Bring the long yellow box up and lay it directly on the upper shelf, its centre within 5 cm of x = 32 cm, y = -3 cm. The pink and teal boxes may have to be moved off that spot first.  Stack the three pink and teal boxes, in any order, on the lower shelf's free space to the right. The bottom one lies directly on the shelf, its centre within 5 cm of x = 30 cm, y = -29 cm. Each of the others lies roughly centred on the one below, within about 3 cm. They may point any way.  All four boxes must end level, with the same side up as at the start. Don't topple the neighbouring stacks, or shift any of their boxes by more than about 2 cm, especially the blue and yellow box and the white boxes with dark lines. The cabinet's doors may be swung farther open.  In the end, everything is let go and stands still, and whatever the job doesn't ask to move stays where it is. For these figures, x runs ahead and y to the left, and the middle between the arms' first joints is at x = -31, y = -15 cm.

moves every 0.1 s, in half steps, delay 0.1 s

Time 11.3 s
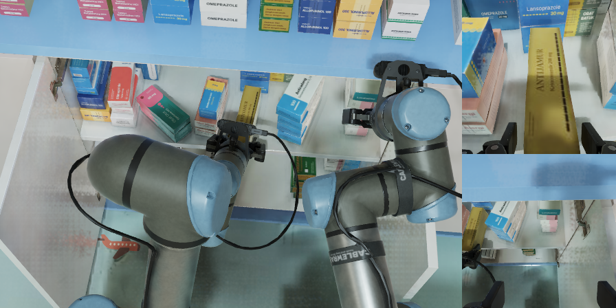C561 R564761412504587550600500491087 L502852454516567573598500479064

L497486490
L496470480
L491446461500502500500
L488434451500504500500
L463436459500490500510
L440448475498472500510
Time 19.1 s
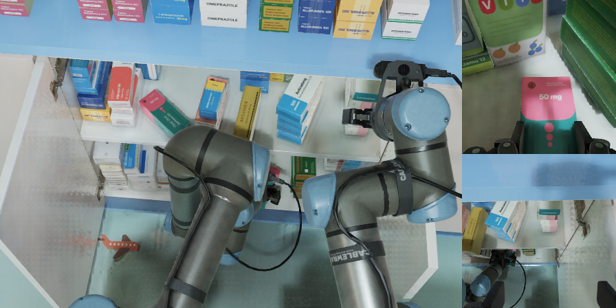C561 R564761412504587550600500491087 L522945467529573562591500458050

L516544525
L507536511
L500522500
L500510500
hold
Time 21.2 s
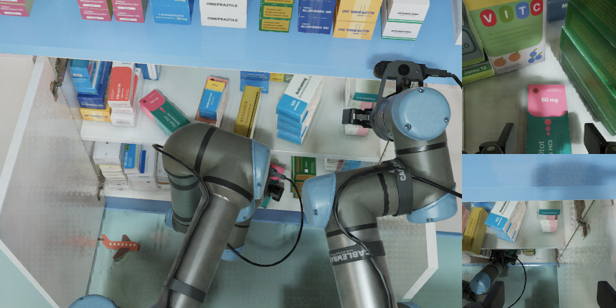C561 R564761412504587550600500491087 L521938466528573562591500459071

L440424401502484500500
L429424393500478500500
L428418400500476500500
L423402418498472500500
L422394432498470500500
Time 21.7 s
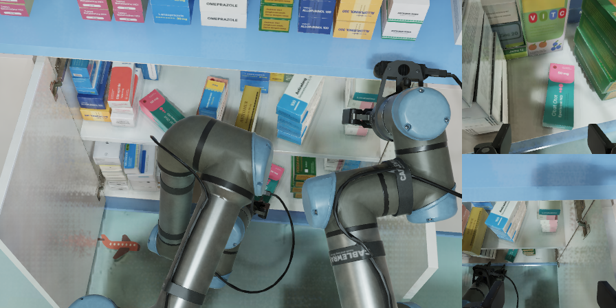C561 R564761412504587550600500491087 L506920444518573565596500473074

L421380460498464500500
L420376474498462500500
L421370494498460500500
L422370502498460500500
L423366510498458498500
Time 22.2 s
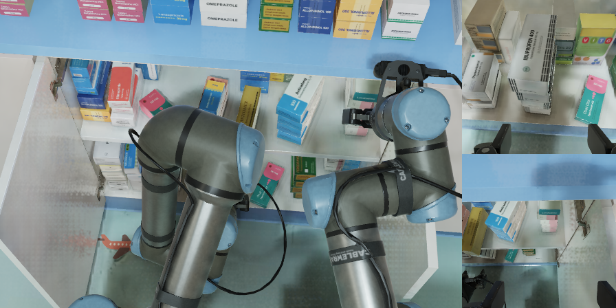C561 R564761412504587550600500491087 L487893436498575566600500502074

L423366510498458498500
L424366508498458498500
L424368508498458500500
L421370514498458498500
L422372522498458498500
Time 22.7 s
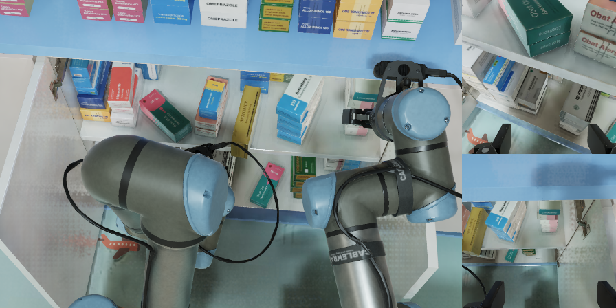C561 R564761412504587550600500491087 L469862438477577560594500535074

L424392548498456498500
L426408572500456500500
L434444600500460500500
L443464611500466500500
L463500609500476498500
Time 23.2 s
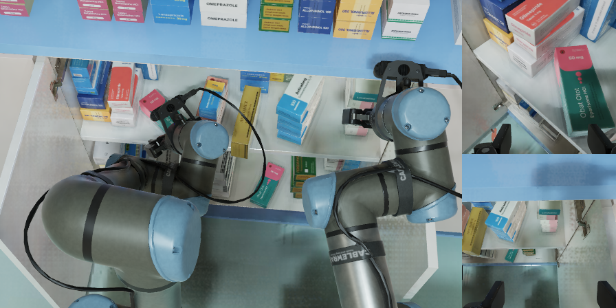C561 R564761412504587550600500491087 L453842452460578548577500564074

L476518602500482500500
L496532573500490500500
L504530550
L506520520
L505506510
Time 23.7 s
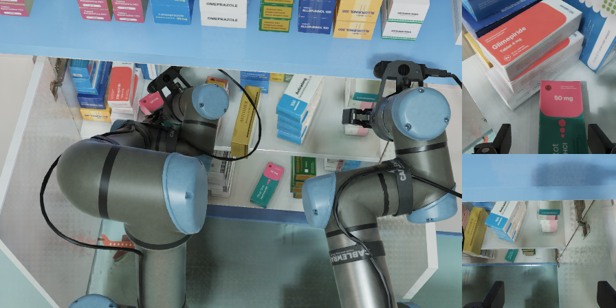C561 R564761412504587550600500491087 L449846470455578543570501572074

hold
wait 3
L499506512502502500500
L496514524500504500500
L493530533500506500500
L490540531500506500500
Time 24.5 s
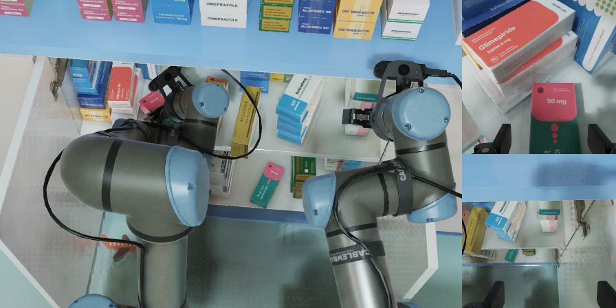C561 R564761412504587550600500491087 L449848474456578544571500571074

L492542521
L493536513
L496520504
L498510502
hold
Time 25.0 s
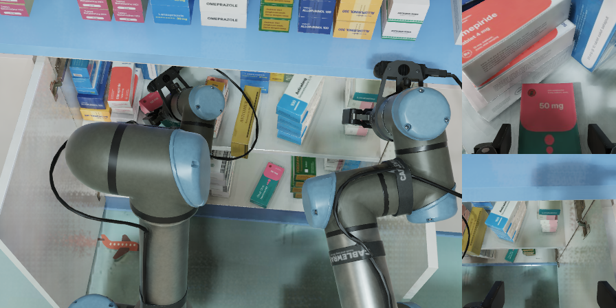C561 R564761412504587550600500491087 L448856477456578546572500569074

hold
L500500502500500500460
L500500502500500500460
L498500500500500500460
L498500498500500500460
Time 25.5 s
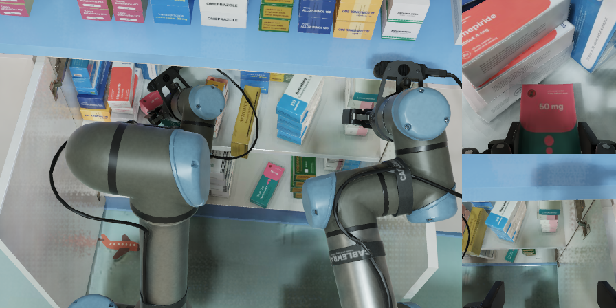C561 R564761412504587550600500491087 L448855478456578546572500569054

L498500498500500500460
L500500498498500500460
L500490498498500500460
L502480498
L502470498
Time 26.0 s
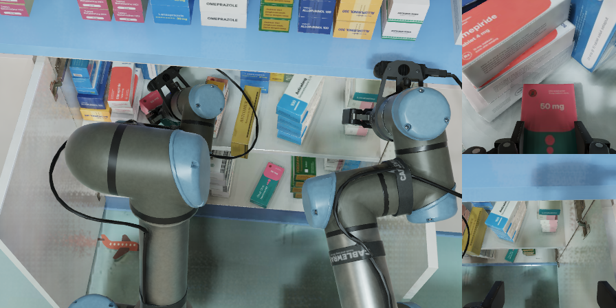C561 R564761412504587550600500491087 L448855477456578545572501569050

L504470500
L502480500
L502490500
hold
hold
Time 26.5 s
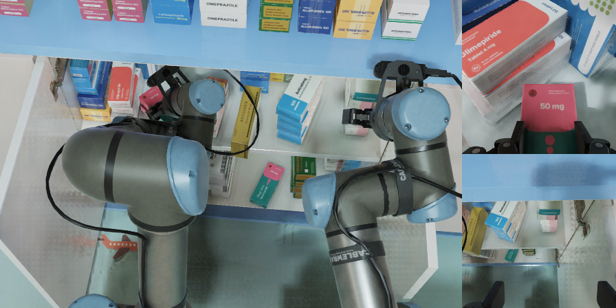C561 R564761412504587550600500491087 L448850477456578545572500569050

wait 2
L500496494500506500490
L497492488500510500490
L496484476500522500490
L495482466500528500490
L503482438500534500490
L509486415500536500490
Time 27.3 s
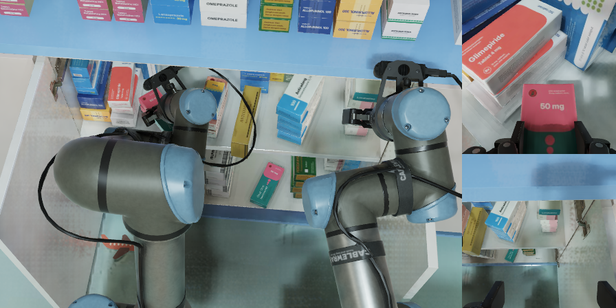C561 R564761412504587550600500491087 L448848472463578551582500558050

L523494386500534500490
L530500371500530500490
L541510362500528500490
L545516366502530500490
L561546389500536500490
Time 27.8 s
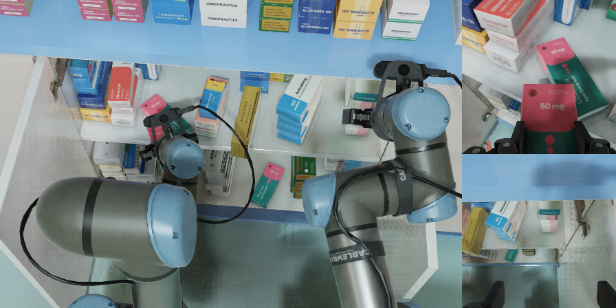C561 R564761412504587550600500491087 L454847444477578558593500535050

L573572410500540500490
L584604449498542500490
L584616473500540500490
L584624493500538500490
L584622495500538500490
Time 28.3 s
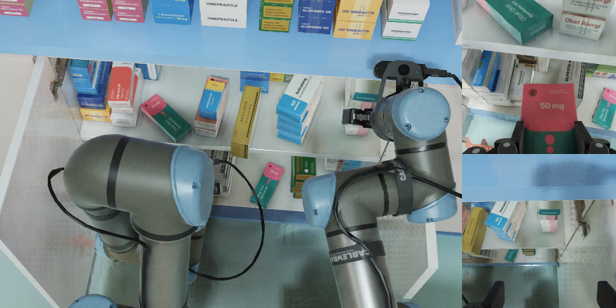C561 R564761412504587550600500491087 L472867429497578563600500505050

L584622497500538500490
L584622497498540500490
L583622507500538500490
L584620517500536500490
L581616538500528500490
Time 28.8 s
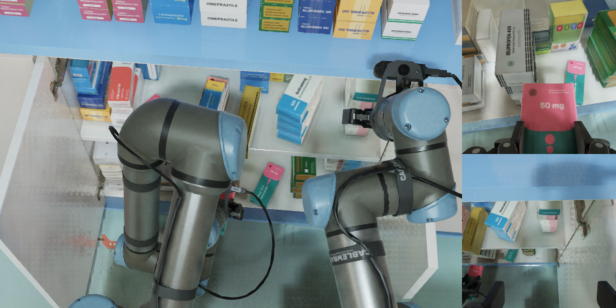C561 R564761412504587550600500491087 L491895430516578561597500475050

L578612552500524500490
L572602574500518500490
L569594585500514500490
L564584597498508500490
L562582601500506500490
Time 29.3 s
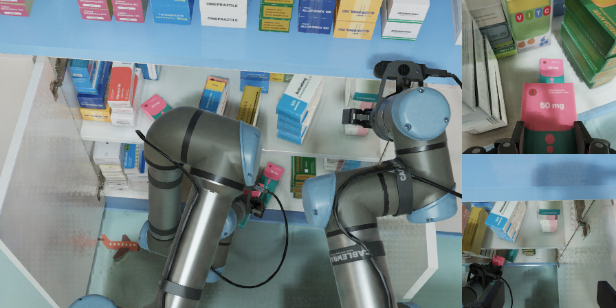C561 R564761412504587550600500491087 L509918445526578558591500460050

L559580604500506500490
L558582602500506500490
L549578586
L542574571
L528564548
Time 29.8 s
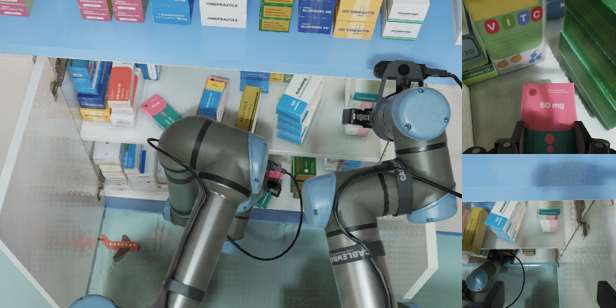C561 R564761412504587550600500491087 L521936468528578557590500456050

L519558537
L507546517
L503538508
L500522498
L500510500
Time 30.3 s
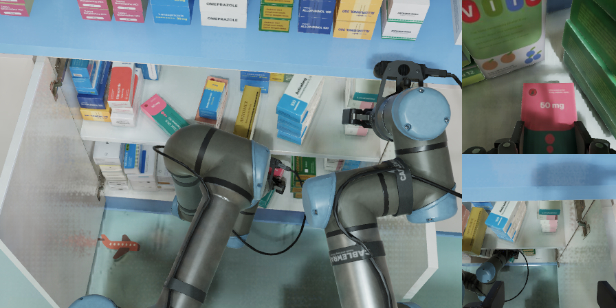C561 R564761412504587550600500491087 L525947474528578556590500456050

hold
hold
L500502500500502500519
L500502500500502500519
L500502498500502500519
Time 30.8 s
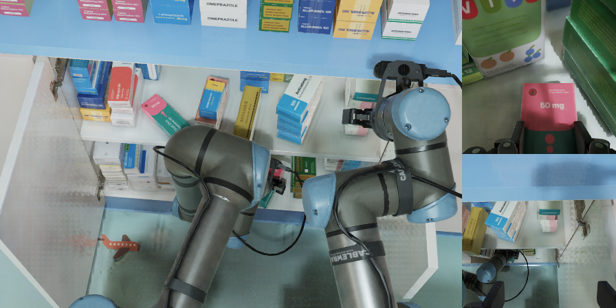C561 R564761412504587550600500491087 L525947474528578556590500456052

L498502500500500500513
hold
hold
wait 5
L497482492500498500500
L493466487500496500500
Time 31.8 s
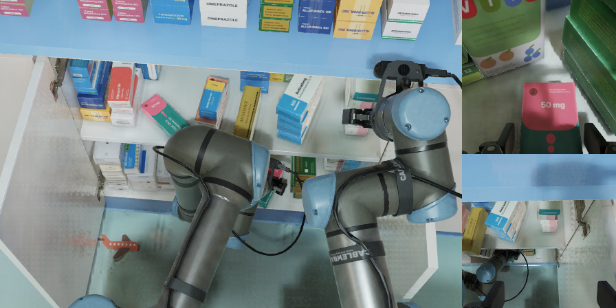C561 R564761412504587550600500491087 L525948474528578556590500455068

L486438475500492500500
L483424469500490500500
L473412444500488500506
L464412427502486500506
L450418402502486500506
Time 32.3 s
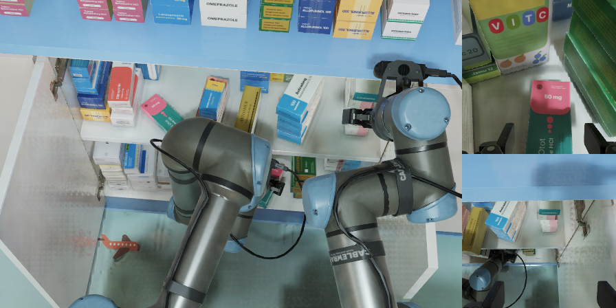C561 R564761412504587550600500491087 L520933466524578558593500462071

L443422392500486500500
L433418393500484500500
L430408403500480500500
L422396426500474500500
L419388440498470500500
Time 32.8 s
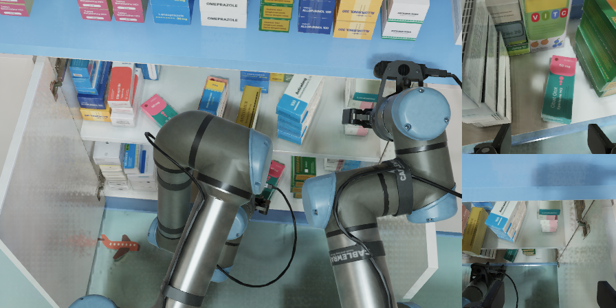C561 R564761412504587550600500491087 L505914443515578561597500475074

L415378469498466500500
L414376485496464500500
L414372505498464500500
L412374509498462500500
L413374513498462498500
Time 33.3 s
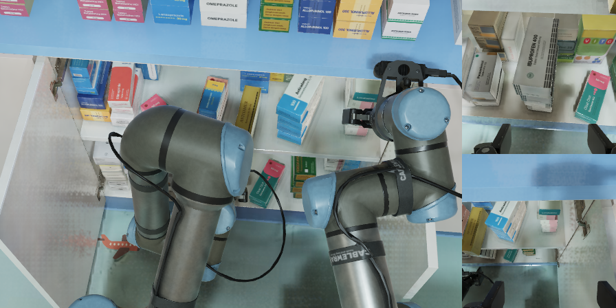C561 R564761412504587550600500491087 L486886437498579561600500502074

L413372513496462498500
L415372513496462498500
L415372513496462500500
L416384525498458498500
L415394539498454498500
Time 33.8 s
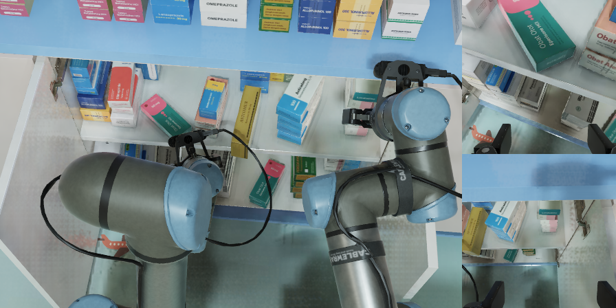C561 R564761412504587550600500491087 L466858441481581555595500532074

L424430556500452498500
L431452568500454500500
L444488579500456500500
L451502584500456500500
L475526588500472500500
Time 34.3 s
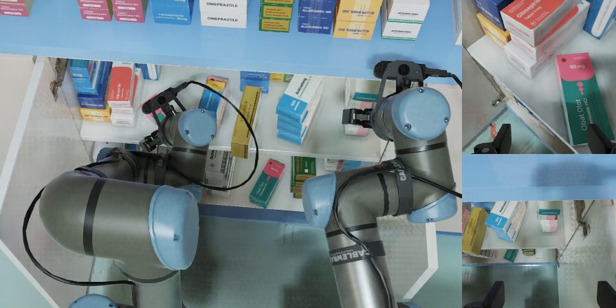C561 R564761412504587550600500491087 L450845455463582544577500564074

L495536589500488500500
L512538569498502500500
L516530549500506500500
L510516521
L507506507
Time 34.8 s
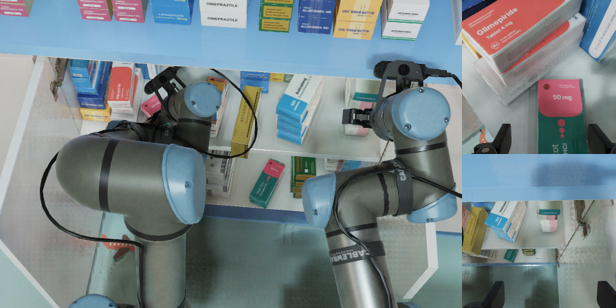C561 R564761412504587550600500491087 L449852471460582541572500569074

hold
hold
L499506512
L496514524498498498500
L493530533
L492540529
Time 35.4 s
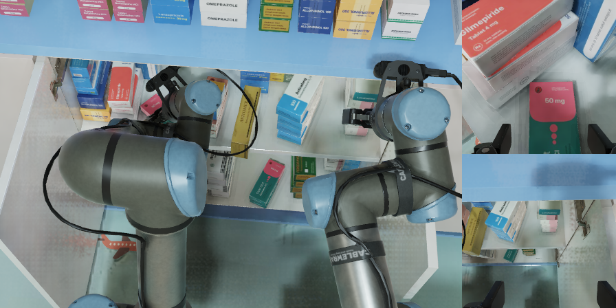C561 R564761412504587550600500491087 L449854474461582541572500569074

L493540519
L493534513
L494520504
L498510502
hold
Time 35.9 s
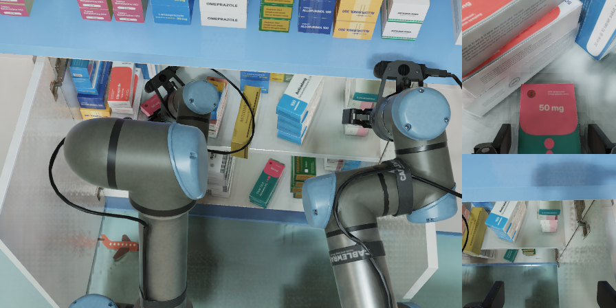C561 R564761412504587550600500491087 L448862478461583540572500569074

hold
L500500500500500500460
L500500500500500500460
L500500500500500500460
L500498500500500500460
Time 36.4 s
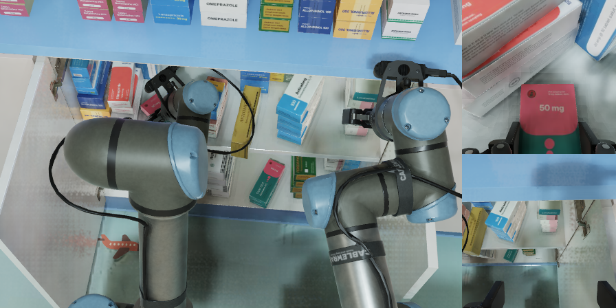C561 R564761412504587550600500491087 L448861478461583541572500569054

L500500500498500500460
L500498500498500500460
L500488498500500500460
L502478498
L502470498
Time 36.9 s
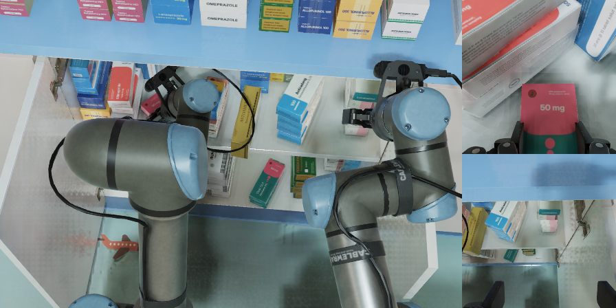C561 R564761412504587550600500491087 L448860478461583540572500569050

L502470498
L500478500
L500490500
hold
hold
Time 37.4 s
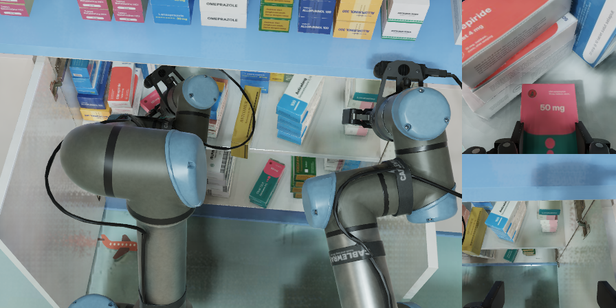C561 R564761412504587550600500491087 L448856478461583540572500569050

L502492494500506500490
L501486488500512500490
L504476476500522500490
L505470467500528500490
L509466457500534500490
L510464451500536500490
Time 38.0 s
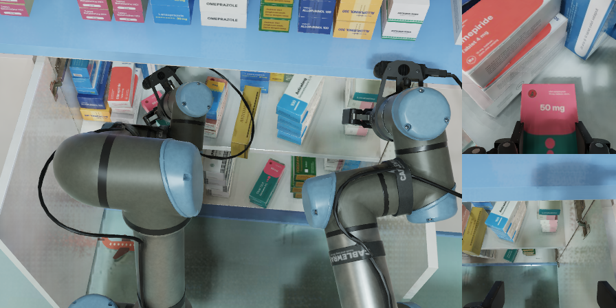C561 R564761412504587550600500491087 L449852473467583545581500558050

L517474416500534500490
L525484384500530500490
L531496359500526500490
L537500357502524500490
L550528370502530500490
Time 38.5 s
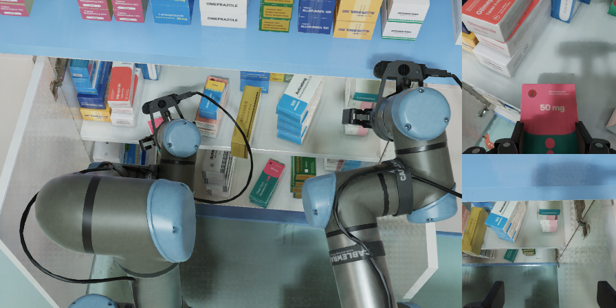C561 R564761412504587550600500491087 L454848450479583552593500536050

L561554385500534500490
L574590424498538500490
L578610452498538500490
L582626477500540500490
L581628481500540500490
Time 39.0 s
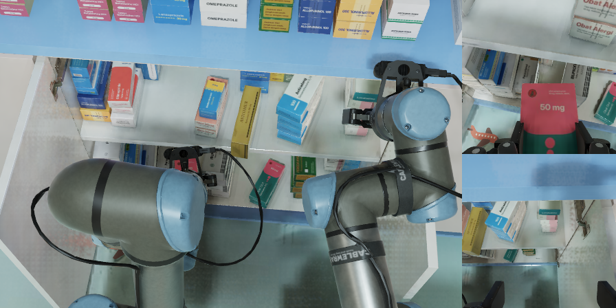C561 R564761412504587550600500491087 L470865430495583556600500509050

L581628485500538500490
L581626487498538500490
L584626491498538500490
L582624497500538500490
L584622519500532500490
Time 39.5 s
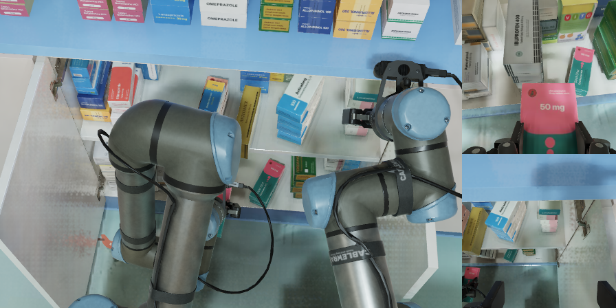C561 R564761412504587550600500491087 L489894428512583555598500478050

L581616538500528500490
L580604568500522500490
L573594582500518500490
L569582603500512500490
L563576607498508500490
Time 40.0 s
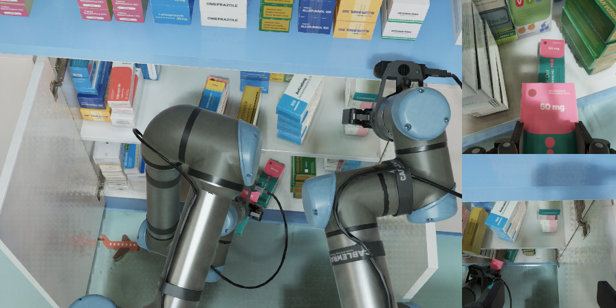C561 R564761412504587550600500491087 L507918441523582552592500460050

L561570611498506502490
L561568611
L554560598500504500490
L547554586
L535546565
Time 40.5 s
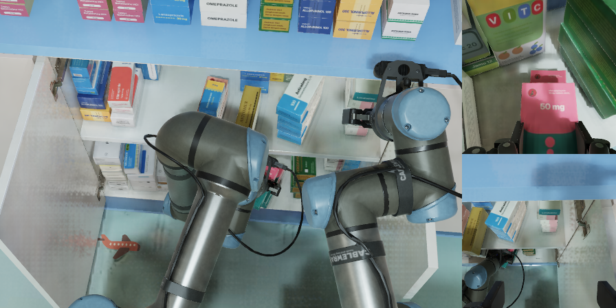C561 R564761412504587550600500491087 L520933466525583550590500456050

L528542554
L514536527
L507534511
L500520498
L502508498
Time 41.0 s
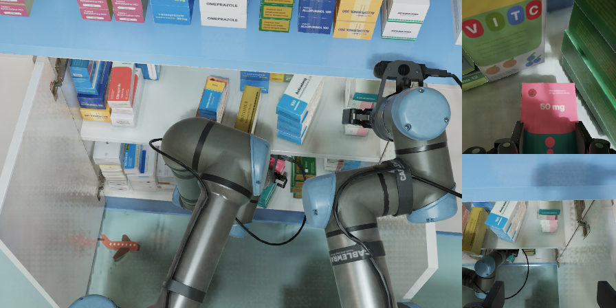C561 R564761412504587550600500491087 L525942475525583550590500456050

L500500498
hold
hold
L500500500500502500519
L500502500500502500519
L500502500500500500519
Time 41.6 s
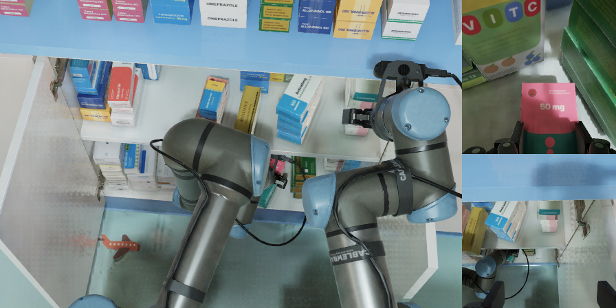C561 R564761412504587550600500491087 L525942475525583550590500455053

L500502500500500500512
hold
hold
hold
hold
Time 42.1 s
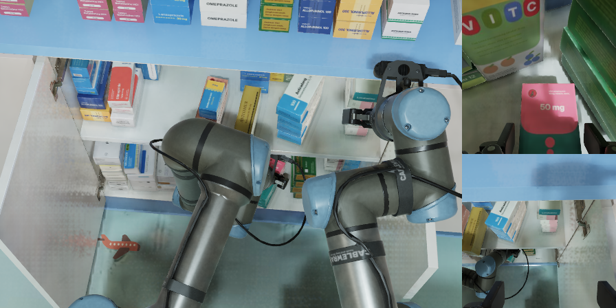C561 R564761412504587550600500491087 L525943475525583550589500455068

L495486492500498500500
L493472487500496500500
L486446473500492500500
L483434463502490500500
L471428436502490500500
L465434417504490500500
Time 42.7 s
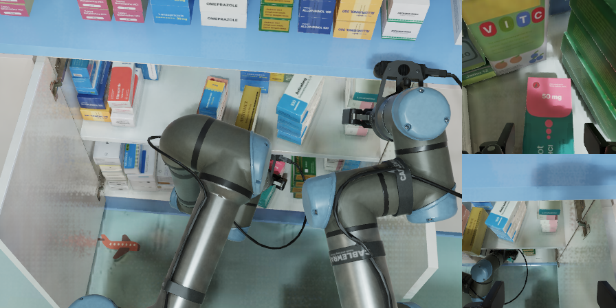C561 R564761412504587550600500491087 L522934469523583551591500460068

L457440395504492498500
L457446387504494498500
L455436387506494498500
L455424395506494498500
L459402417508492497500
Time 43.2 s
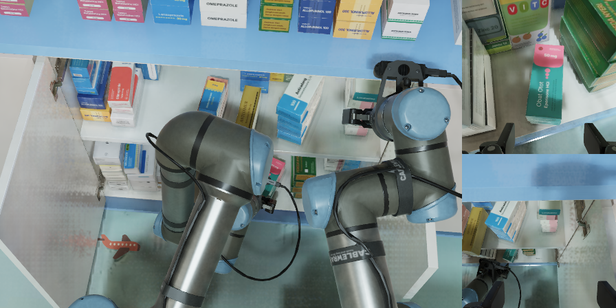C561 R564761412504587550600500491087 L512920445521581555594500465068

L460388433508492497500
L469370460512492497500
L474364478512492497500
L482360497512494497500
L482362503510494497500
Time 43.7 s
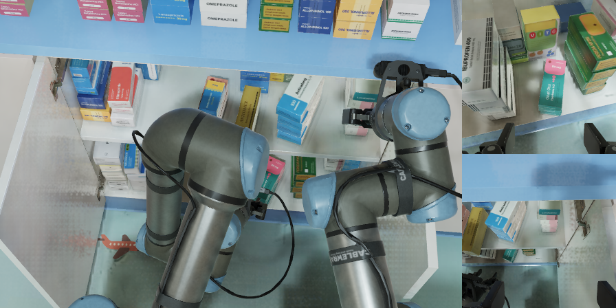C561 R564761412504587550600500491087 L504892433519576563596500471068

L483360507510494495500
L481360510510492497500
L483360509510492497500
L483362509510492497500
L488386523508494497500
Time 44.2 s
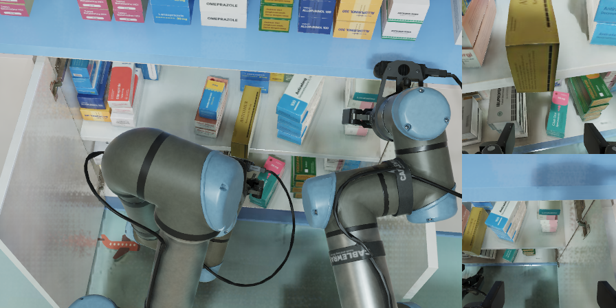C561 R564761412504587550600500491087 L501860435517570569597500476068

L491408541508496497500
L498448548
L499470542
L500492522
L499496508
